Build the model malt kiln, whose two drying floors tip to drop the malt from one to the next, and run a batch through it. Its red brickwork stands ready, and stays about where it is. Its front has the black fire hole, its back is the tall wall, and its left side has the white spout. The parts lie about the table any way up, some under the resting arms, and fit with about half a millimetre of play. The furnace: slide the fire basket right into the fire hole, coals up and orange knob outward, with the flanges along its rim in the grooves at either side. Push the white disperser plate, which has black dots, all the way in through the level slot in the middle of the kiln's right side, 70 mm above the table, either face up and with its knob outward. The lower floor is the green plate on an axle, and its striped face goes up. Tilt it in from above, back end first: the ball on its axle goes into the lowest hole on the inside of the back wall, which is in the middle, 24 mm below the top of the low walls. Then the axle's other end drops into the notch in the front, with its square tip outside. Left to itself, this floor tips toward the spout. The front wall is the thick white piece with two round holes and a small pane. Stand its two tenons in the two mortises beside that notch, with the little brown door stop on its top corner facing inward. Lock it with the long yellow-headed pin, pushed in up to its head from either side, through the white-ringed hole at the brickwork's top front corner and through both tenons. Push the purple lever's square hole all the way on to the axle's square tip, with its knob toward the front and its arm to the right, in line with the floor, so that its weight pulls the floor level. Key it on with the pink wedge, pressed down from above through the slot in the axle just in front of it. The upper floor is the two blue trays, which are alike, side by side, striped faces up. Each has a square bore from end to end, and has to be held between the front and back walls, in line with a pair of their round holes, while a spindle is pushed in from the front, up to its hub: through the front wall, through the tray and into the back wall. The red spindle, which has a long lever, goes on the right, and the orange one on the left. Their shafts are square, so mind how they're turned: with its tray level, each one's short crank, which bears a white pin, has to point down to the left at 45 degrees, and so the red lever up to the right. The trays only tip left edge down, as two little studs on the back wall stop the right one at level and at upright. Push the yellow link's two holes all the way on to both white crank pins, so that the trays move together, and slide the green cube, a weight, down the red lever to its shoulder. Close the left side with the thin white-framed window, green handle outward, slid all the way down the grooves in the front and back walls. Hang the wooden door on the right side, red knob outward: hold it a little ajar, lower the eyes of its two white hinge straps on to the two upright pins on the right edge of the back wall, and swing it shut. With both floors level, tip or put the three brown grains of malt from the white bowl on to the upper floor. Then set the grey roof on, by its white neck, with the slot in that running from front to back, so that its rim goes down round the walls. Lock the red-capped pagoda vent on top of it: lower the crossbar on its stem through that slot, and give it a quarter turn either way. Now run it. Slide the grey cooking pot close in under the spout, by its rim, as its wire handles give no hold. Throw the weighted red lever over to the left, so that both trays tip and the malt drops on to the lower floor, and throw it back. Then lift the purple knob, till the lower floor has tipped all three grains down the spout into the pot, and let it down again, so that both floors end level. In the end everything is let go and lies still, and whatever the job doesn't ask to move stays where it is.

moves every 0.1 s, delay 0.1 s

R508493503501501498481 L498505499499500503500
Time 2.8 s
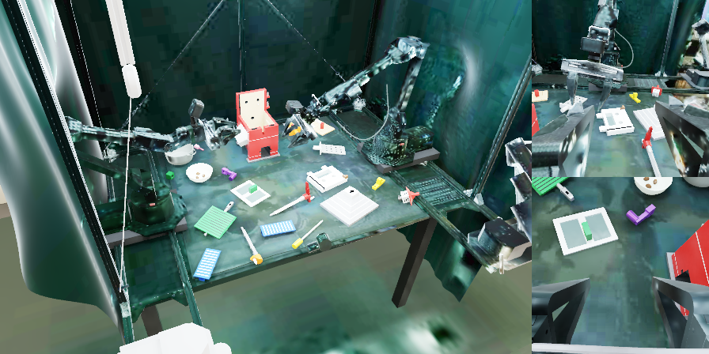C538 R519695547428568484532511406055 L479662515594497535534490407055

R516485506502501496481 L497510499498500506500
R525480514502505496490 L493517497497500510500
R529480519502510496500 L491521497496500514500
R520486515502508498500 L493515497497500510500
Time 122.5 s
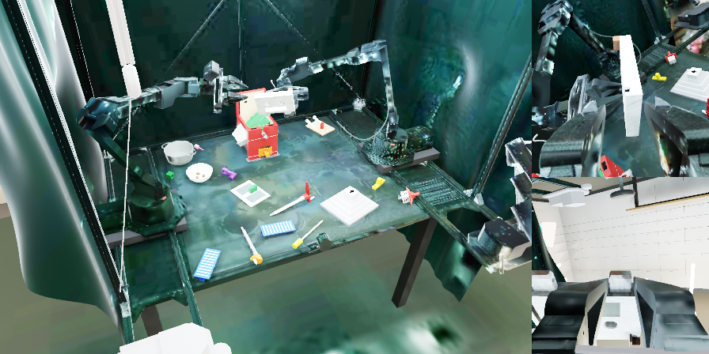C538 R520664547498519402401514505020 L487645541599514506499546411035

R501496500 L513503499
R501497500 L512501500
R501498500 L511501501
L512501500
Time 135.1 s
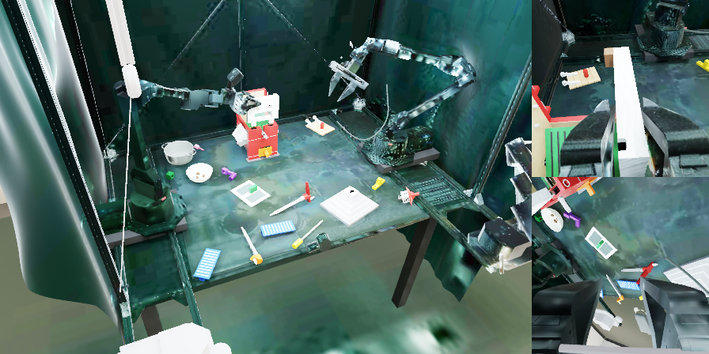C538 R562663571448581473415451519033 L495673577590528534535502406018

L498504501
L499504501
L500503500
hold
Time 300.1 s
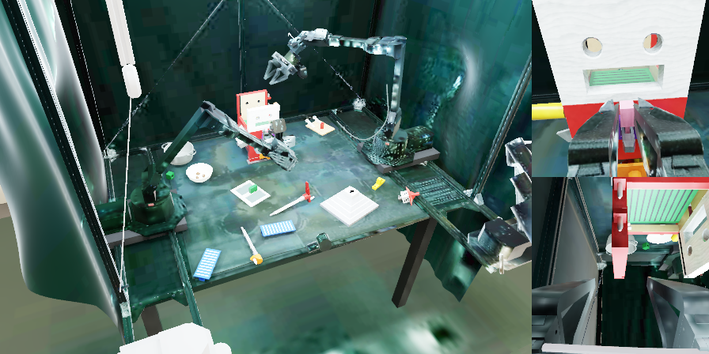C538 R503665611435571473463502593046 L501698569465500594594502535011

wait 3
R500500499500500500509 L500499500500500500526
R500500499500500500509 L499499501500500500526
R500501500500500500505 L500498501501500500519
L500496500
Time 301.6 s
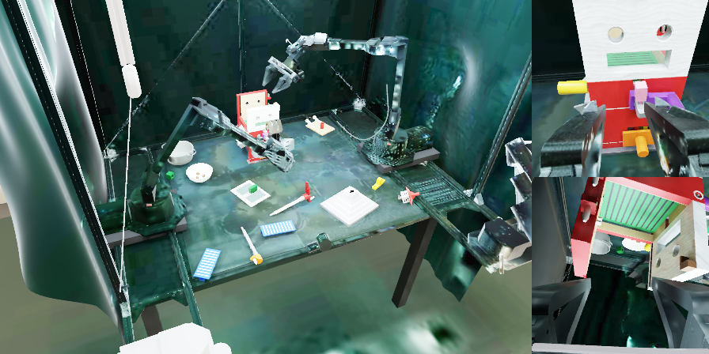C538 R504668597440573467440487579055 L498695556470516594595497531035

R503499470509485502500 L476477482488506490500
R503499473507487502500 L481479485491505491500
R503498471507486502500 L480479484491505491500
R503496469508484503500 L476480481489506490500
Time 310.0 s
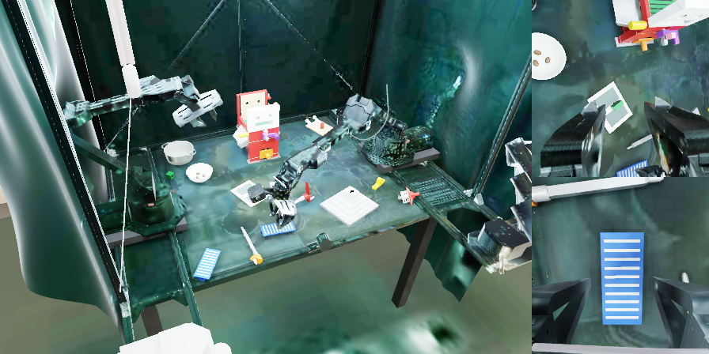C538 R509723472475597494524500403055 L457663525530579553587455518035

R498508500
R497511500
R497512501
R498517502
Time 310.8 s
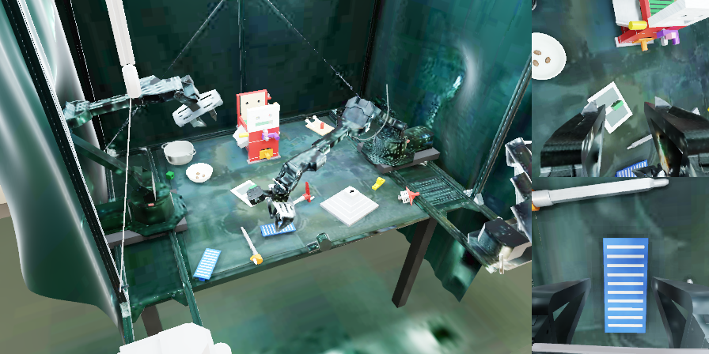C538 R508726471474596493524499403055 L457663525530579553587455518035

R497519503
R498519503
R498520503
R497520503
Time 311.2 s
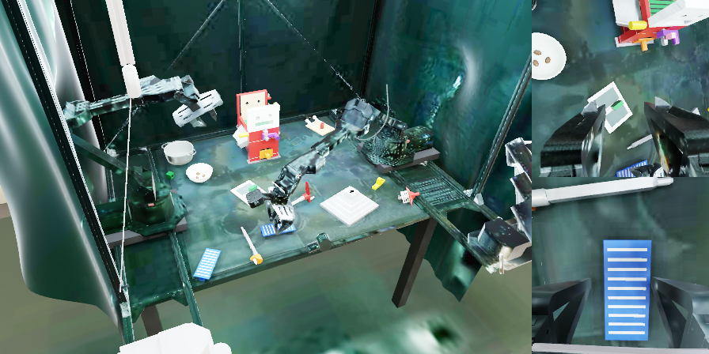C538 R508728470474596493524499403055 L457663525530579553587455518035

R497517503
R498513504
R498511505
R498511505
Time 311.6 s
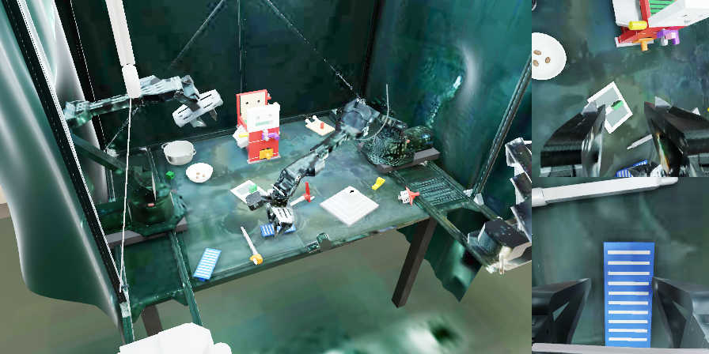C538 R508730470474596493525499403055 L457663525530579553587455518035

R498511505
R499511505
R498508504
R499505504
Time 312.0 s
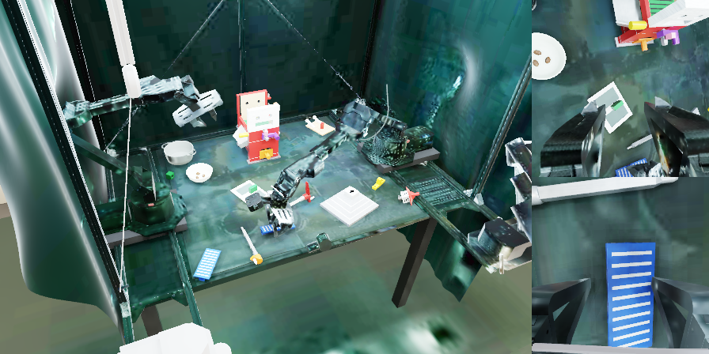C538 R507732470474596493524500403055 L457663525530579553587455518035

R499504503
R500502501
hold
hold
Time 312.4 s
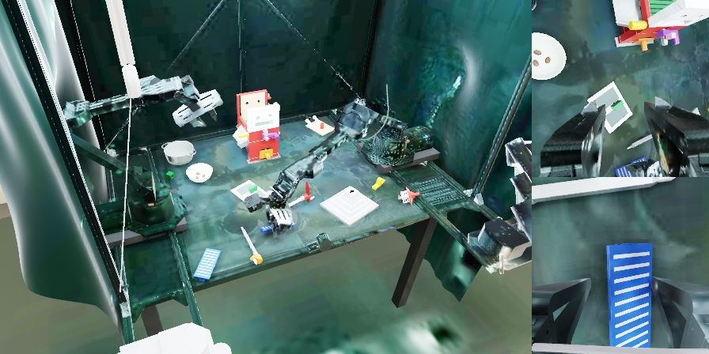C538 R507732471474596494524500403055 L457663525530579553587455518035

hold
hold
R500500500501500500460
R500500500500500500460
R501500499500500500460
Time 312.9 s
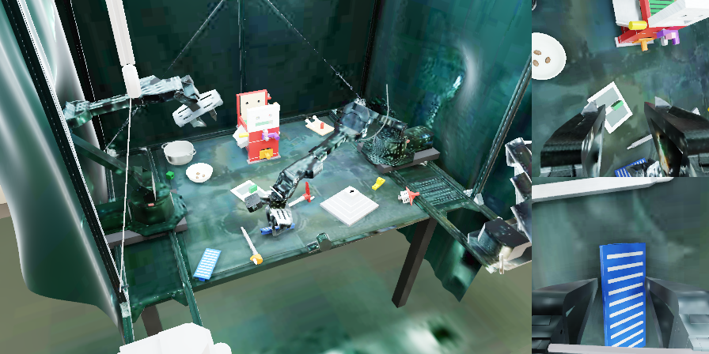C538 R506732471474596494524501403025 L457663525530579553587455518035

R502503498500500500476
R503504499500500499476
R503504499500500499476
R503504499
R502503499
R503504499
R502503499
R503504499
R502503499
R503504499
R502503499
R503504499
R502503499
R503504499
R502503499
R503504499
R502503499
R503504499
R502503499
R503504499
R502503499
R502493499 L504504492498500500520
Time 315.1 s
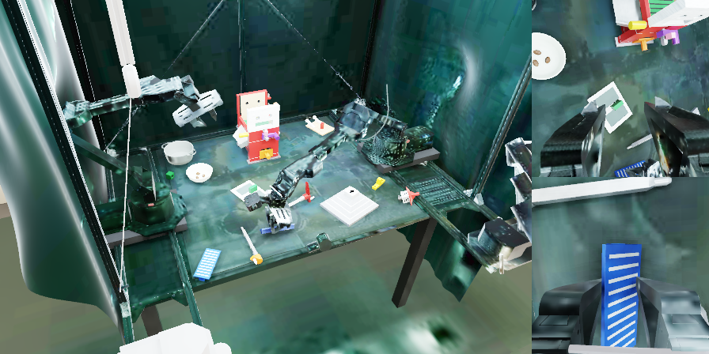C538 R506732471474596494524501403025 L457663524530579553587455518035

R503484499 L508509483495500500520
R508477504 L514515473493502502511
R513470509499500501478 L516519468491502504500
R514468511499500502481 L514518470492502504500
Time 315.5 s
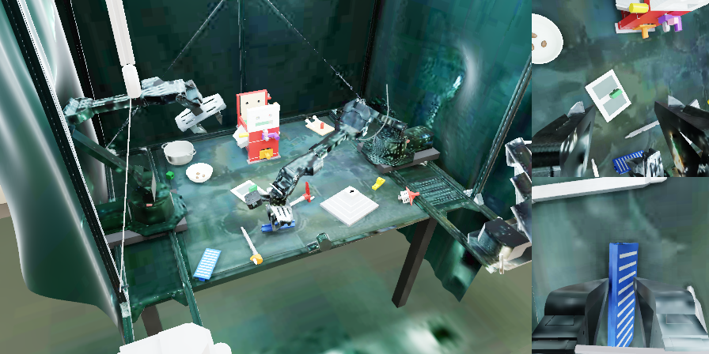C538 R509728473476597495524501403018 L461667517530583547588456520054

R518467514498500503482 L513517470492501504500
R523468519498500503483 L514517469492500504500
R525469521497500503483 L515517467492501504500
R527469523497500503490 L515516467492500504500
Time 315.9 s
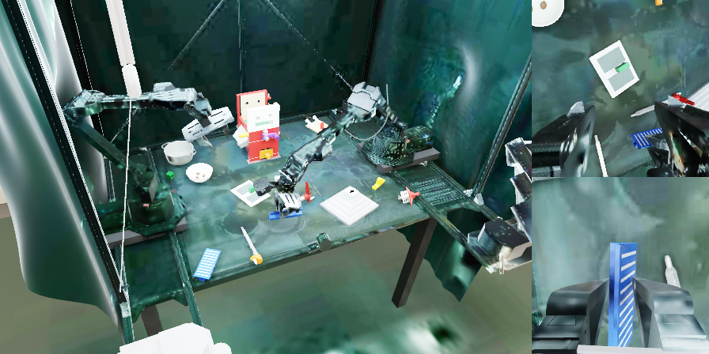C538 R515720480474596493524500403018 L466673506527588538590463524054

R528471525498501502490 L515515466492500505500
R528473526498501502490 L515515466492500505500
R518481516 L509509477495500503500
R518482516 L509509478495500503500
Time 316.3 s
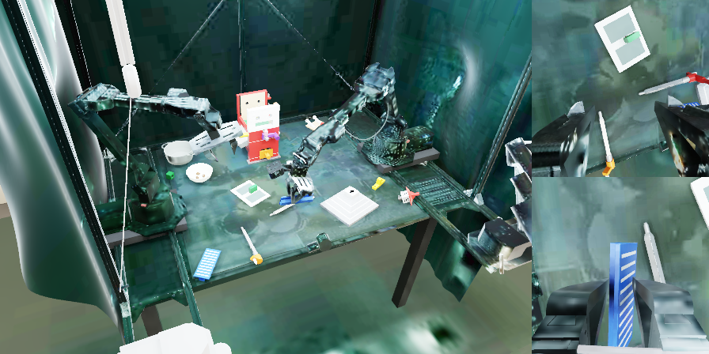C538 R524712487472595491524498403018 L471678495521593531592470526054

R523482521499501502490 L511511474494499504500
R527477525498501502490 L514514468493500505500
R519483517 L509509477496500503500
R519484517 L509508477496500503500
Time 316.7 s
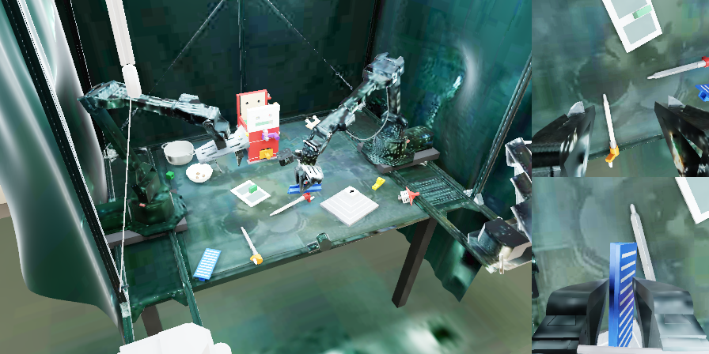C538 R531705494470595490524497403018 L475683486516595526593477528054

R523484522499500501490 L512510473495499504500
R527480526499501502490 L514513468494499506500
R519487518 L509508477496499504500
R519488519499501501490 L509508477496499504500
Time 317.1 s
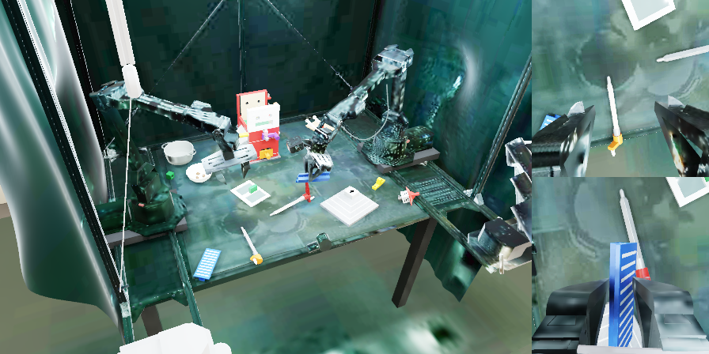C538 R538699501468594488523496403018 L479687477510597521594484530054

R524487521 L511510473496499505500
R527483525499500501490 L513513468495499506500
R519489518 L509508478496499504500
R519490519500500500490 L509507478497499504500
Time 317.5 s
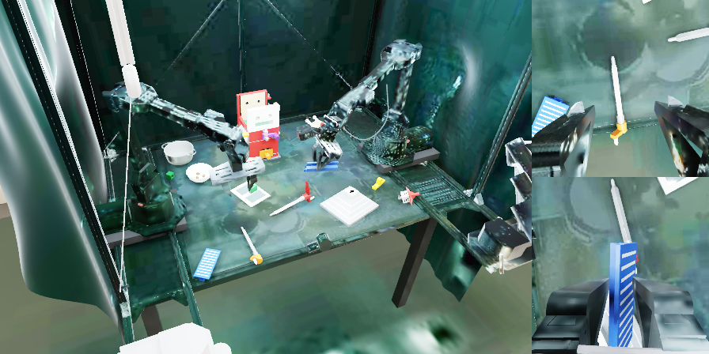C538 R545693508466593487523495403018 L483692468503598517595492531054

R523489523500500500490 L511508473497499505500
R527485527499501501490 L512512467496499506500
R519492519 L508506477497499504500
R519493519 L509506477497498504500
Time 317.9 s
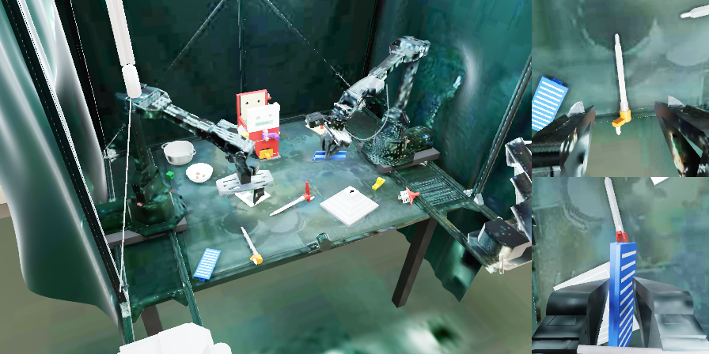C538 R552687515464592485523493403018 L487697459496599514595499531054

R523492523501501499490 L511508474498498505500
R527488526500500500490 L513511467498498507500
R519494518 L508505477498499504500
R518494519 L508504478498499504500
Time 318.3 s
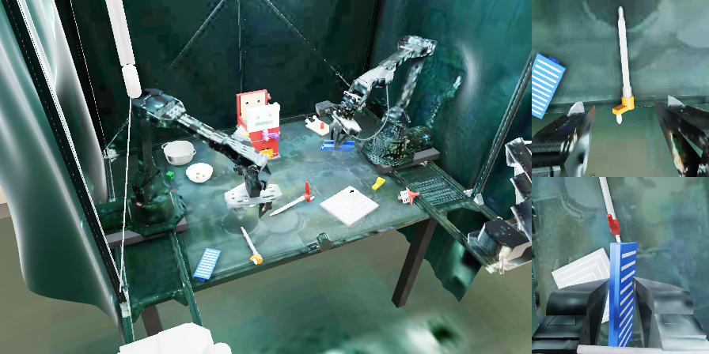C538 R559681521462591483523492403018 L491702450489598513594506533054

R522492522501501499490 L510506474498498505500
R526488526 L512510468498498507500
R518495518 L507504477498499504500
R517497518501500499490 L506505479499499504500
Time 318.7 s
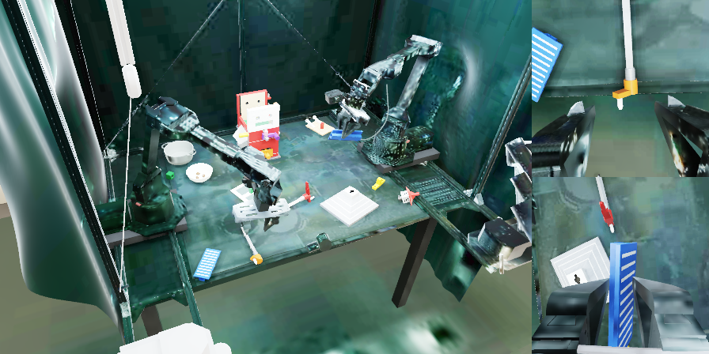C538 R566675529461590482523491403018 L495707442481597512593514534054

R519497519 L507506479499499504500
R519496520501500499490 L506507478499499504500
R517498517 L504505481499499504500
R511502512 L503499487
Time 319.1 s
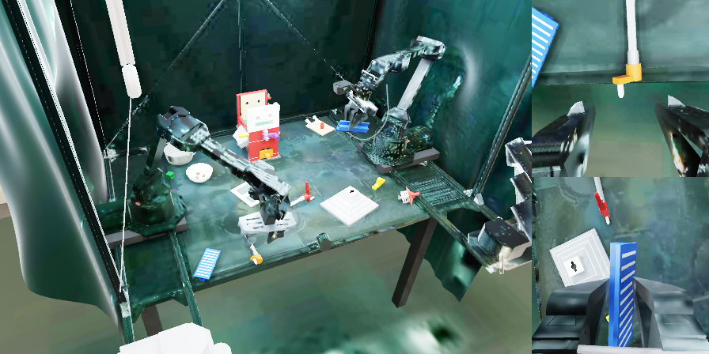C538 R572671535459589481523490403018 L497712435475596513592519534054

R509503509 L500500493
R508504508502501498490 L499500496
R507504508 L498501497
R506505506 L497502498
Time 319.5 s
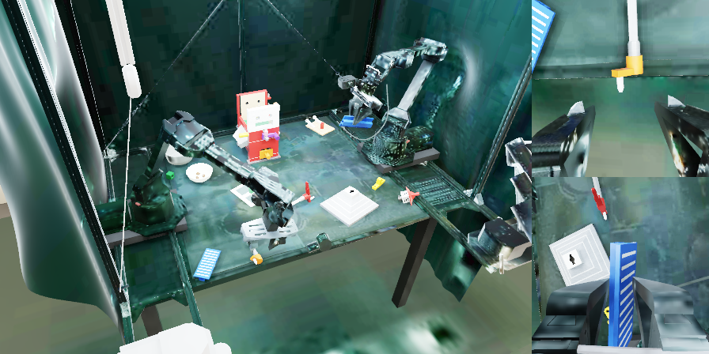C538 R575669538459589480523489403018 L498714434475596513592520534054

R505506505502500497490 L496502499
R505505505502500497490 L495502499
R505505506503500498490 L495501499
R504506505503500498490 L496500499499499501500
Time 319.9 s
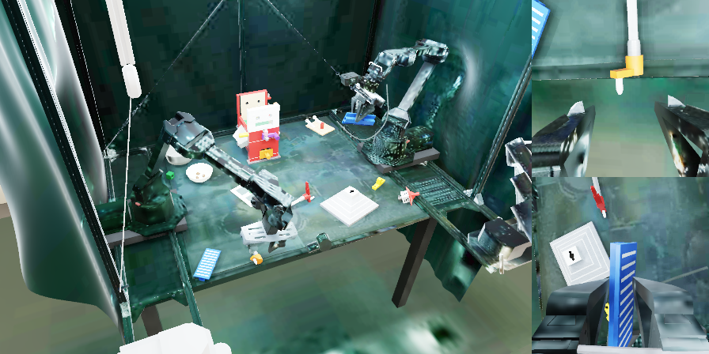C538 R577667539458589480523488403018 L498717433475596512592520534054

R502508503503500497490 L497497499
R500509500503500497490 L497495500
R499510500503500497490 L498493500
R499510500503500497490 L498493500
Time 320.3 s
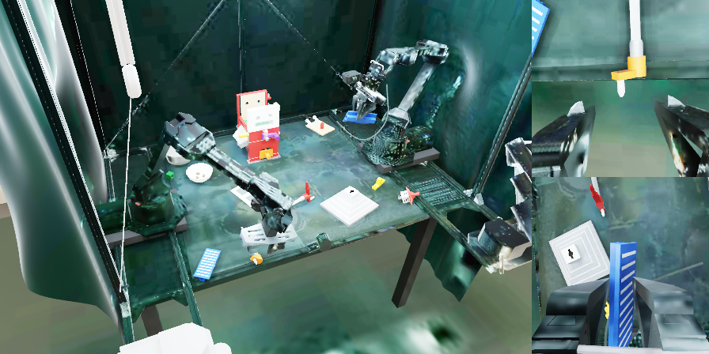C538 R578667540458589480523489403018 L497718433474596513592521534054

R499510500503500497490 L498493500
R499507500502500498490 L498493500
R499504500 L499493501
R500503500 L500494500
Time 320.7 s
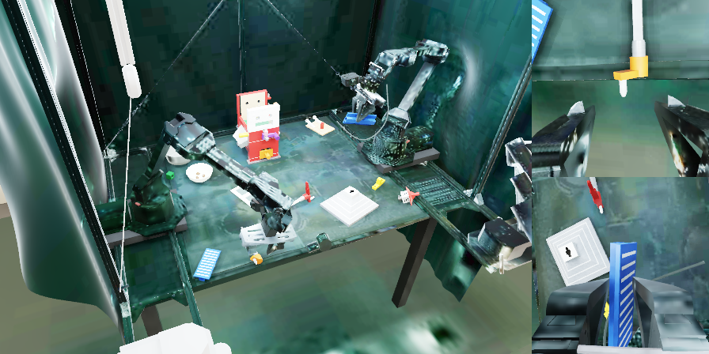C538 R578669540460590481523490403018 L497717433473596512591521534054

L500496500
L500498501
hold
hold
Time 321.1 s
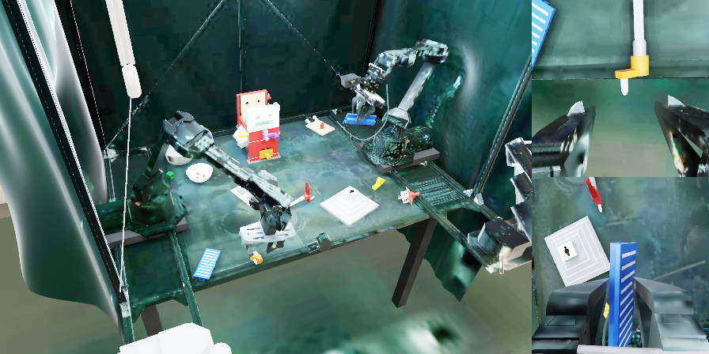C538 R578669540460590481523490403018 L497716433474596512591521535054

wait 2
R496502499501503498490
R492505499501507497490
R487510499502512494490
R482511499502516493490
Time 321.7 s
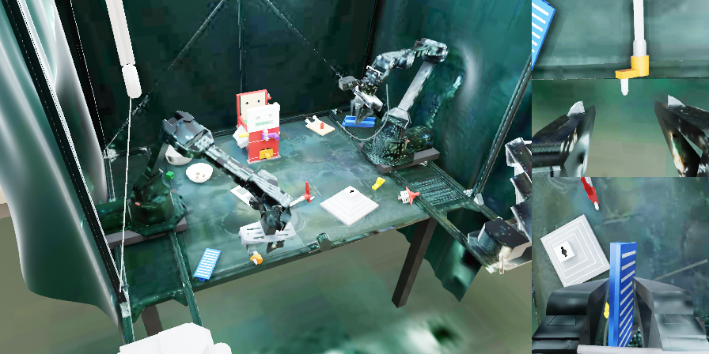C538 R576673540464592486515491402018 L497716433474596512591521535054

R479512499502519493490
R478512499502520493490
R478513500503520494490
R478514501503520494490
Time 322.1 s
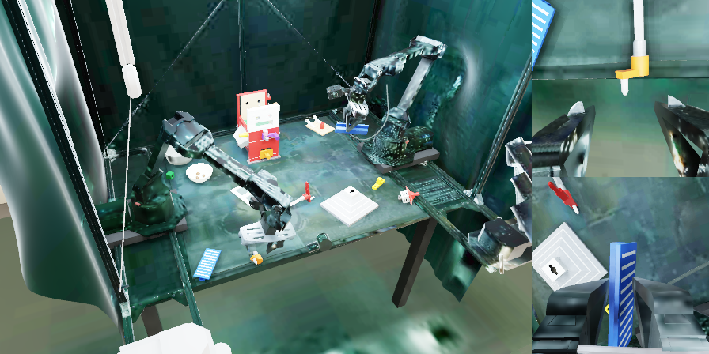C538 R569680540472596498491495401018 L497717433474596512591521535054

R478515502504519495490
R478517503504520495490
R479517504504520495490
R479518504504520495490
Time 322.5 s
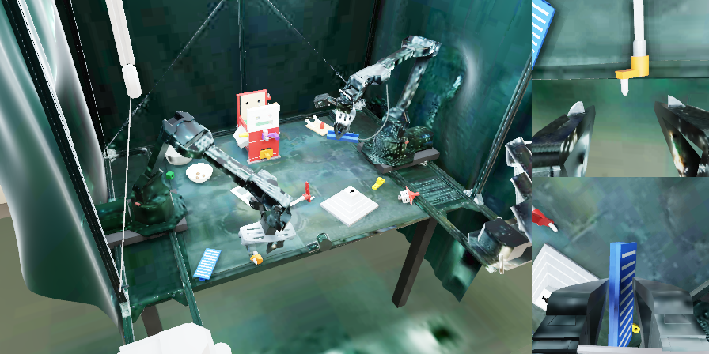C538 R563688541482598510466503406018 L497717433474596512591521535054

R480519506505520496490
R480520506505520496490
R481520507505519497490
R482521508506520497490
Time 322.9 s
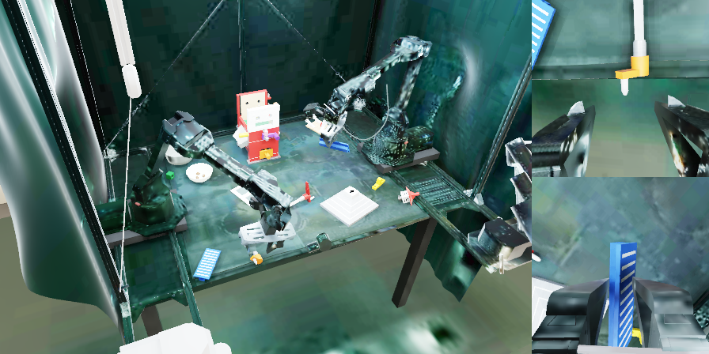C538 R557698543493598520445513417018 L497717433474596512591521535054

R483522510506520497490
R484523510507520497490
R484524512507520498490
R485526512507519498490
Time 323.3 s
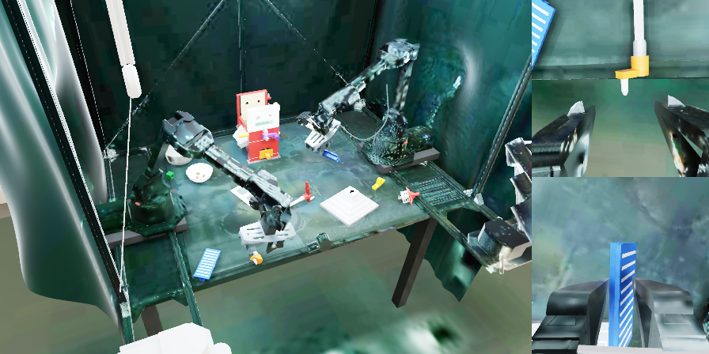C538 R552709547505595529428524435018 L497717433474596512591521535054

R488525511507517499490
R490522509506514500490
R491518507504510500490
R492512505503508501490
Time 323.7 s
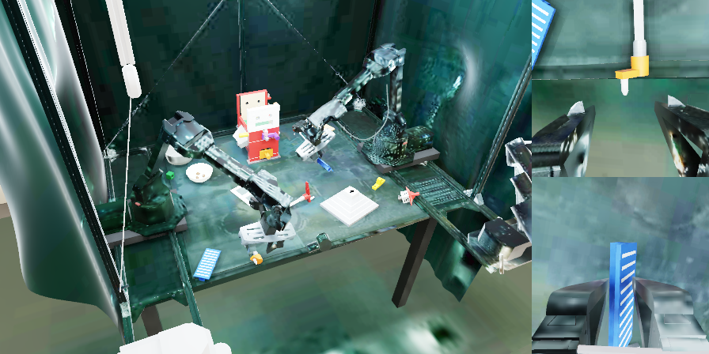C538 R550720551514592536419531451018 L497717433474596512591521535054

R493508503502505502490
R495505501500502502490
R495504499
R496503500
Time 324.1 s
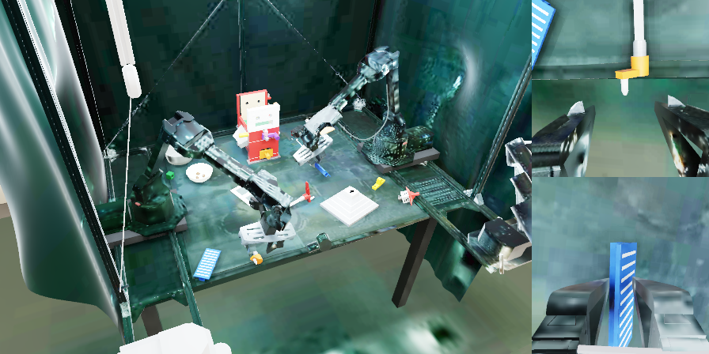C538 R549725551515592536417532454018 L497717433474596512591521535054

R498503501
R498502501
R499503502
R500502503
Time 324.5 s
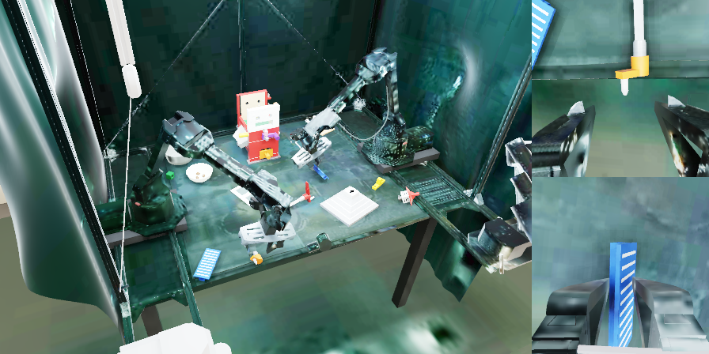C538 R548727551515592536417531454018 L497717433474596512591521535054

R501499503
R500496502
R501496503
R500495502
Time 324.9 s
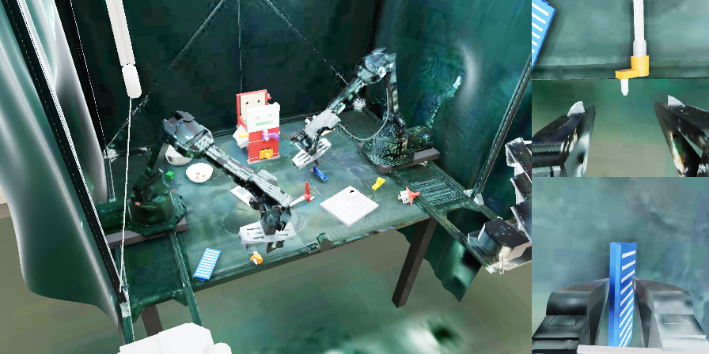C538 R548728551515592536417531454018 L497717433474596512591521535054

R500495502
R500495501
R499495501
R500496501
R500497500
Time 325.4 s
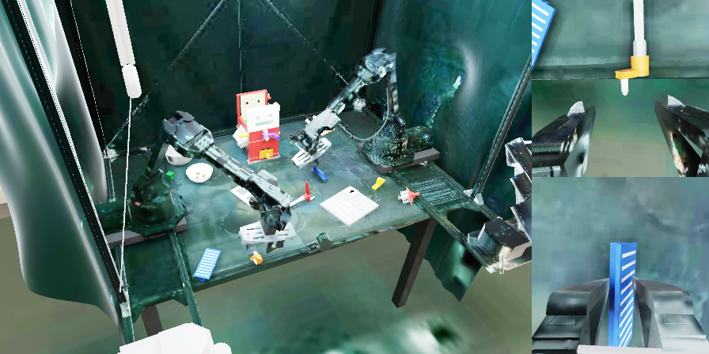C538 R548728551515592536417531455018 L497717433474596512591521535054

hold
hold
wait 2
R500502500502501499490
R501504500503500497490
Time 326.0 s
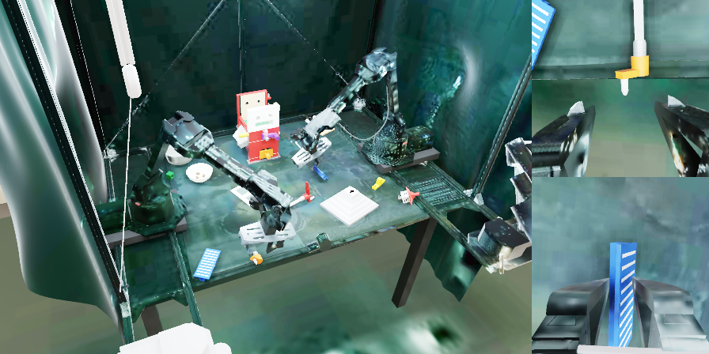C538 R548727552515592536416531455018 L497717433474596512591521535054

R501506499503499496490
R499508497503499496490
R498509496502499498490
R497509496
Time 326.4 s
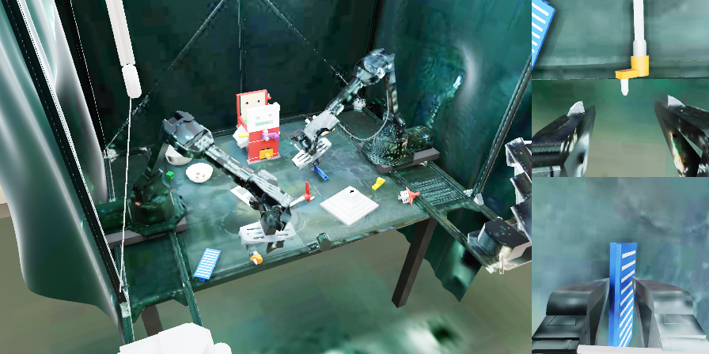C538 R549729553519590539417536457018 L497717433474596512591521535054

R497509495
R498509495
R498507495
R498505496
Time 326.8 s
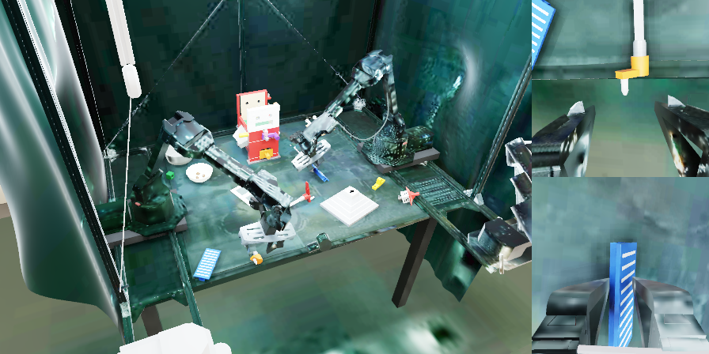C538 R549731553518590540417536457018 L497717433474596512591521535054

R499504495
R499503495
R499503495
R500500500
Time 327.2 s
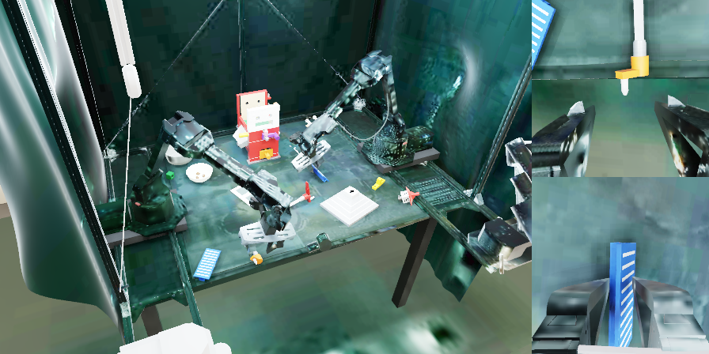C538 R549731553519590540417537457018 L497717433474596512591521535054

hold
R500499499
hold
R500499500500500500538
R500499499500500500538
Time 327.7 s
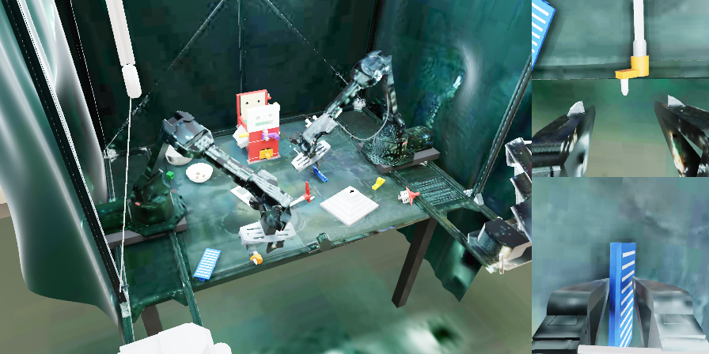C538 R549731553519590540417537457024 L497717433474596512591521535054

R500499500500500500530
R500499500500500500510
hold
hold
